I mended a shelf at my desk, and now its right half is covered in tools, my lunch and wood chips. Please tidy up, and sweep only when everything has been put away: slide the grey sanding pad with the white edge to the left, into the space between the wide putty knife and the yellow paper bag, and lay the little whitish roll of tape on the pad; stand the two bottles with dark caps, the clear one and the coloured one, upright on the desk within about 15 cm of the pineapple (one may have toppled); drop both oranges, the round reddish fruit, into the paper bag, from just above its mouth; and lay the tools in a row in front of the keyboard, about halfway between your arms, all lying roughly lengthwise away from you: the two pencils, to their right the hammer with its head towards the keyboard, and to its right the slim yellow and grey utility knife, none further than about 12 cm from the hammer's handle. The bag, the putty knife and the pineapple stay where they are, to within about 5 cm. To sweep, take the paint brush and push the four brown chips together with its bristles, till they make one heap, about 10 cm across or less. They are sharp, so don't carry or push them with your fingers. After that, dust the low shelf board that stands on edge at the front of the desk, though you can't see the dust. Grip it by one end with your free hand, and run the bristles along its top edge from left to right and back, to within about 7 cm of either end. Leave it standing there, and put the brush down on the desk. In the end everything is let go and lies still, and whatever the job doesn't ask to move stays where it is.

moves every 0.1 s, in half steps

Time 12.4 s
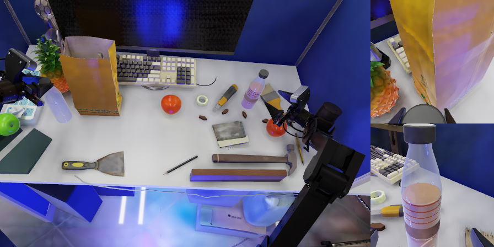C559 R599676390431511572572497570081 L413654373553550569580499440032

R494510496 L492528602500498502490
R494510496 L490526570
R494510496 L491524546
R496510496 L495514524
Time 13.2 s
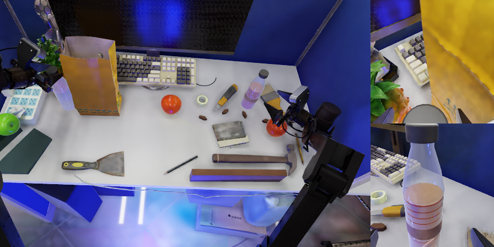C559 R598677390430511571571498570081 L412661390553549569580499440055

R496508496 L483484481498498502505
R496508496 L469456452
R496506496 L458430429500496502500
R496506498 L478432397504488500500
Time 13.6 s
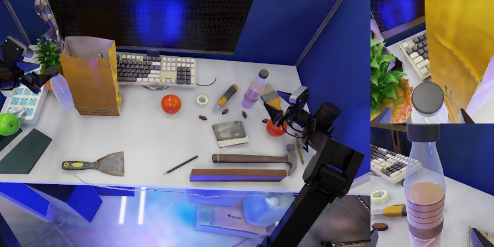C559 R598677389430511571571499571081 L407653380551550570582499442058

R498504500 L505454378506482500500
R500504500 L527482373508478498500
L525500377512472499500
L525516377512470497500
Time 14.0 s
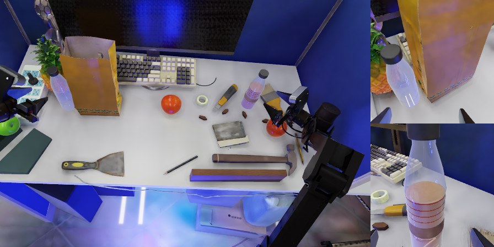C559 R598677389430511570571499571081 L412650358544546577587499451058

L525518379514470497500
L522524391514472495500
L520532401514472493500
L510530430510478495500
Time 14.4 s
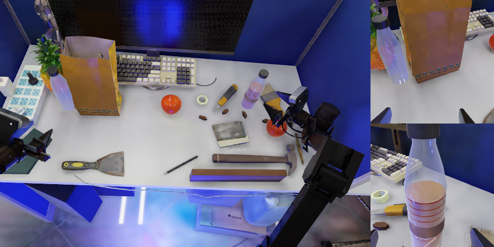C559 R598678389430511570571500571081 L419656333532537587594499466058

L502522458506484496500
L495510484504490500500
L492506496500494500500
L492502502
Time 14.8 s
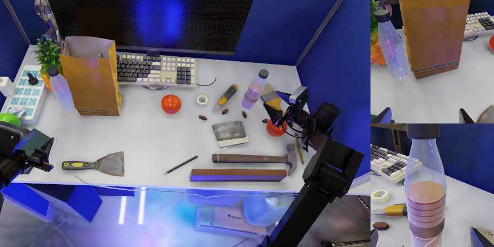C559 R598678389430511570571500571081 L420657329529534589595498469058

L492502502
L494502502
L494502502
L492502502
L492502502
L494502502
L494502502
L492502502
L492502502
L494502502
L494502502
L494502502
L494502502
L494502502
L492502502
L492502502
L494502502
L494502502
L494502502
L494502502
L496500500
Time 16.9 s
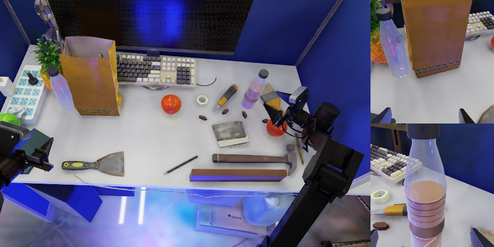C559 R598678389430511570571500571081 L419658330528535589595498470058

hold
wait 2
R492502508
R483502515
R464506536
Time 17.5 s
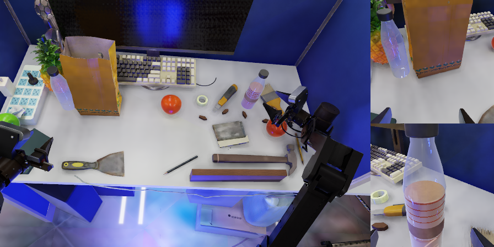C559 R598678390430511570571500571081 L419658330528535589596499471058

R447508553
R445508557
R453506553
R468502540
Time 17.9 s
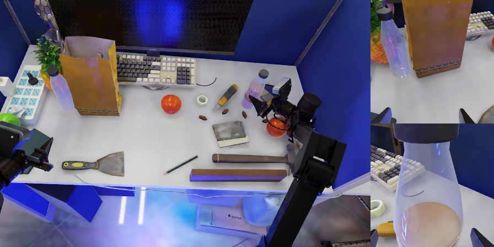C559 R586680399428512569569500572081 L419658330528535589596499471058

R480500531
R491498518502504500460
R500498508502504500460
R502498504502502500460
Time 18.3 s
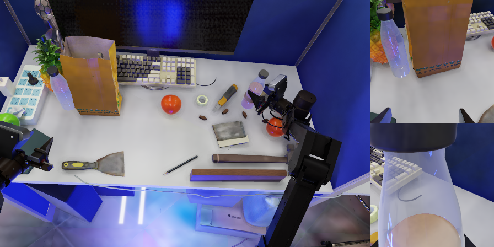C559 R584680403429511570570500571055 L419658330528535589596499471058

R502500502500502500460
R502500502500502500460
R502500502500502498460
R500478502504502498490
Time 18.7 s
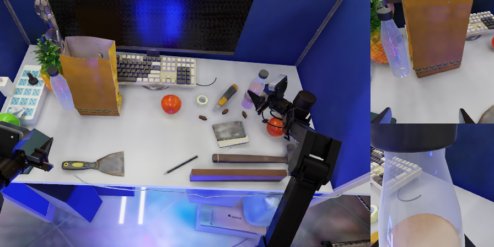C559 R584680403429511570570500571055 L419658330528535589596499471058

R500458502506502498490
R475432489506502498490
R447408475508500496490
R408404457510498497490
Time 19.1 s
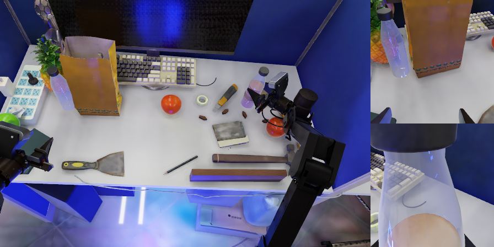C559 R579673400431513571572501570055 L419658330528535589596499471058

R375420443510496497490
R361446436508494498490 L514498505500506502500
R367454436510496499490 L526496509498514504500
R371458439512496499490 L561492520496532506500
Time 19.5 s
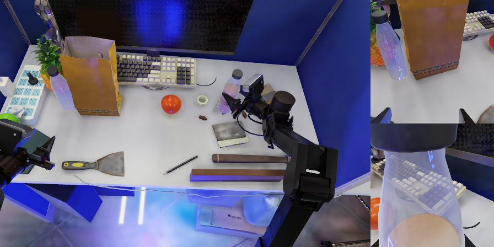C559 R552667387427514567567501574055 L422657331532536588594500466058

R373460439512496499490 L591490527492548508500
R371460439512496501490 L618486531492562508500
R371460437512496503490 L626486531491568510500
R369462436512494503490 L630486531491568510500
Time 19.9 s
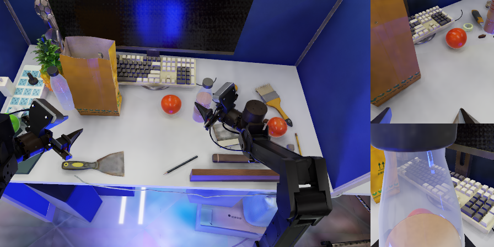C559 R527665374423514563564501577055 L442653339559543569575502434058

R371464437512494505490 L631486529491566510500
R371472439512496505490 L631486527492564508500
R371478439514496507490 L631484525492562506500
R387482447514496507490 L619486523494556504500
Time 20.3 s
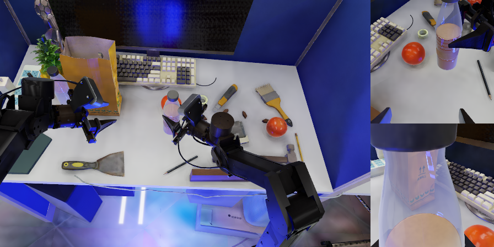C559 R501666360419514557558500582055 L466649347578549540545502411058

R404484456512498509490 L609488518494552502500
R437486474510502509490 L576494508494538500500
R463484488510504507490 L552496499494526500500
R486474499510504507490 L525496491496514498500
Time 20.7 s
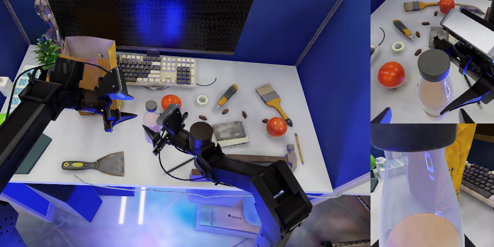C559 R489669354418514555556500583055 L478648350583551523526501403058

R496470504512504507490 L511498491496508498500
R500468506512504507490 L507500490496504496500
R500468506512504507490 L506500492
R500468504510502507490 L506500492
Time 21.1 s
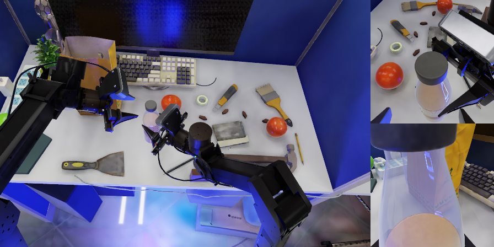C559 R489669354418514556557500582055 L479648350583551522525500403058

R500468504510502507490 L506498492
R500470504510502507490 L506498492
R500470504510502507490 L506496492
R500470504510502507490 L506496492
R500470504510502507490 L504496494
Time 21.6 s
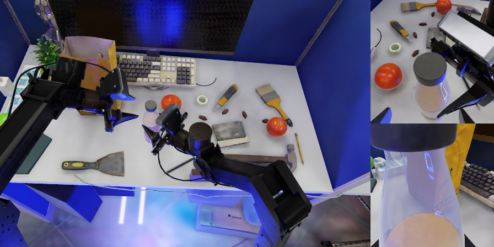C559 R489669354418514556557500582055 L479648350584550521525500403058

R500470504510502507490 L502498494
R500470504510502507490 L502498494
R500472504510502507490 L502498494
R500478504506502504490 L504496496
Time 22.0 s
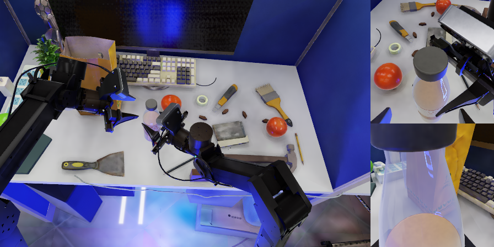C559 R489667355418511557557499582055 L479648350584550521525500403058

R500486502 L502496496
R500490500 L502496496
R500490500 L502496496
R502490502 L502496496
R502492502 L502496496
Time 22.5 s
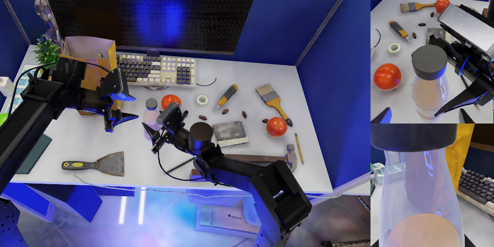C559 R489666355419510557557499582055 L479648350584550521524499403058

R500492500 L502498496
R500490500
R500490500
R500492500
R500490500
R500490500
R502492502 L514498501
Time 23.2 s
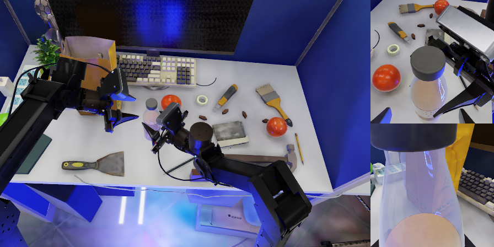C559 R489666355419510557557499582055 L479648349584550520524499403058

R502492502 L528496504
R500492500 L551492511
R498492500 L565494520
R500492500 L557500521
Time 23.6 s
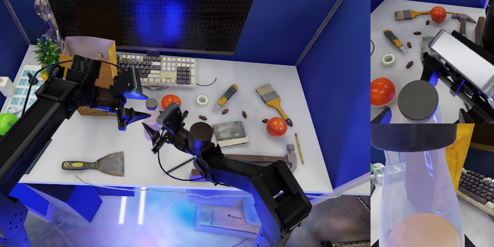C559 R489666355419510557557499582055 L489646350585549518522499402058

R500492500 L543500518
R500492500 L519502515502496504460
R500492502 L503504512502496504460
R502492502 L497504510502496502460
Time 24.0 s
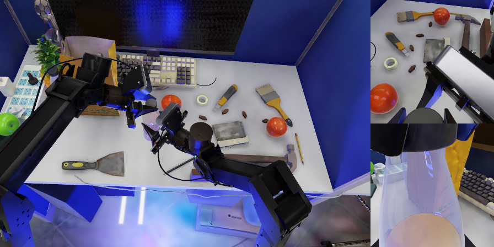C559 R489666354418510557557499582055 L493645352584550520523500403032

R502492502 L502504500498500500468
R502492502 L502504500498500500468
R502492502 L502504500498500500468
R502492502502502502523 L502504500
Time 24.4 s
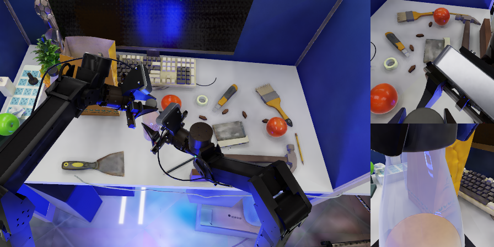C559 R489666354418510557557499582056 L493645352584550520523500403032

R500492502502502502523 L502504500
R502492502502502502520 L502504500
R502510500 L502494502
R502518500494500496500 L502490504
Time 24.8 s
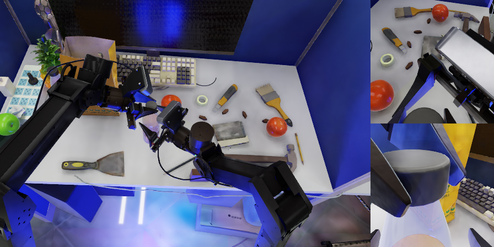C559 R488663355418505557557497582077 L493647352584551519524497403032

R502518500494500496500 L502490504
R502518498494500496500 L502488504
R513526489492500494500 L502488504
R523532481490500493500 L502488504
R558534469487504489500 L502488504
R584530461485508487500 L502488502
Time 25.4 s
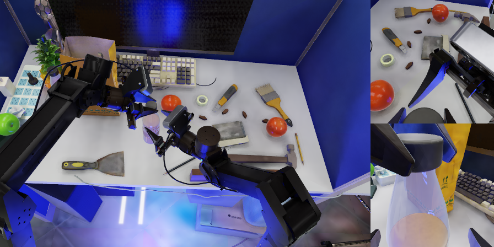C559 R495664351419509559559498581077 L493647352584551519524497403032

R609530492477520481505 L490482501508500498490
R617540523468530472505 L478478501508498498490
R596566566460536466507 L446472503508490498490
R569582592456534465500 L419470507508484498490
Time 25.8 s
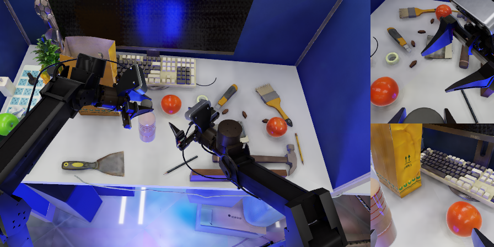C559 R514666359434527570572500569084 L487645352583550523527499404032

R538596604456528465505 L389470520506470498490
R522602603454522465500 L374472527504462498490
R493594588458514468500 L366482532504456500490
R470588570460506470500 L362492536506452500490
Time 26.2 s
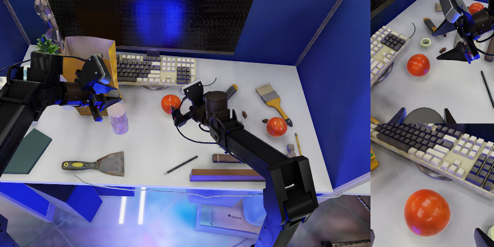C559 R515677380450552570581500558087 L464642357575550543550500413032

R470572540467502476500 L362502536504450500490
R475558517475498481500 L362504536504450500490
R494540500483500487500 L362502536506452500490
R504530492488500491500 L360502536506452500490
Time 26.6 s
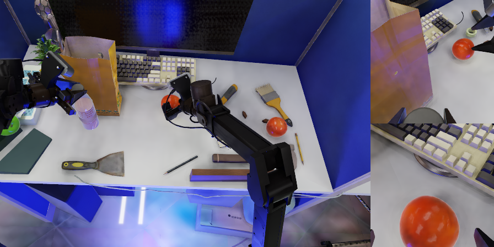C559 R509683385454562564581499559087 L438645363558550564574499433032

R509528488490500493500 L360506536506452500490
R507526490490500495500 L360510534506450500490
R507526490490500495500 L364522534508452500490
R507526488490500495500 L366530534508454500490
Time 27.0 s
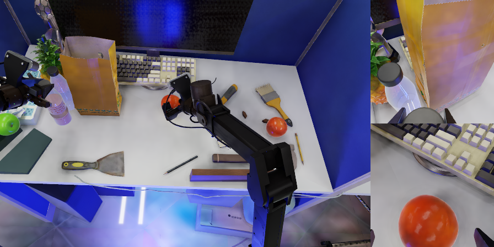C559 R510683386454562564581499559087 L413650368537550579591499458032

R507526488490500495500 L395538544506466502490
R507526488490500495500 L423538554506474502490
R507526488490500495500 L459526550506486502490
R507526488490500495500 L480508543508494502490
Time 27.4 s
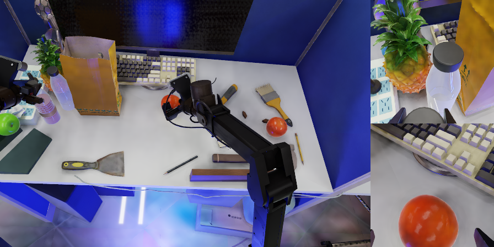C559 R510683385454562564581499559087 L401659376526550582596498470032

R507526488490500495500 L490498529506496502490
R504520492492500496500 L493506518
R504514494 L496510508500498502490
R502506498 L496512504
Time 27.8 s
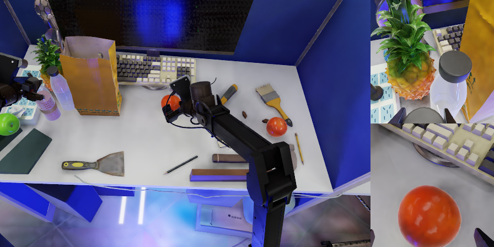C559 R510686384455565561581500559087 L401659378526549583596499471032

L496512502498498502526
L496512502498498502526
L496512502498498502523
L494510502498498502505
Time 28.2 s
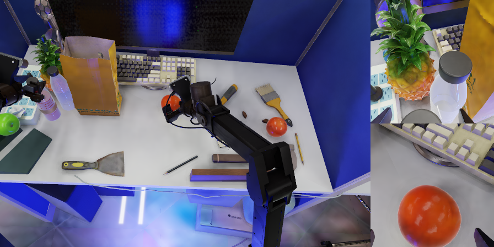C559 R510686384455565561581500559087 L401660378526549583596499471057

L494510500
L496508500
L496506500
L491496487
L487484475
L485456441
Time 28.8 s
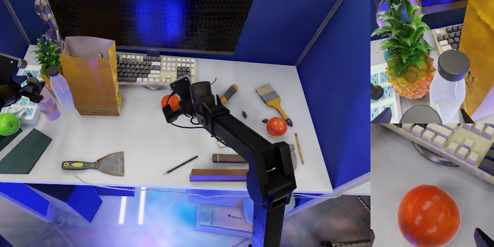C559 R510686384456566561581500559087 L401659377526549583596499471057

L483434415
L512450389502498500500
L545480376506498498500
L565514374510498495500
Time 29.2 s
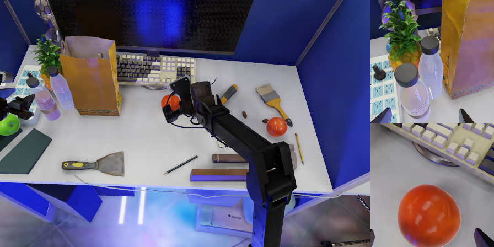C559 R510686384456566561581500559087 L404649355525546585596500472057

L567520380514498495500
L562530391516498495500
L558536399514500495500
L538536430510500497500
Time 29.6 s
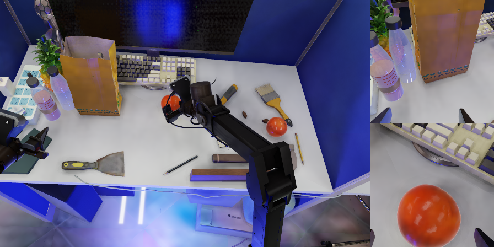C559 R510686384456566561581500559087 L417655334527537589596499471057

L523528455506500496500
L507516482
L500508494
L496506500
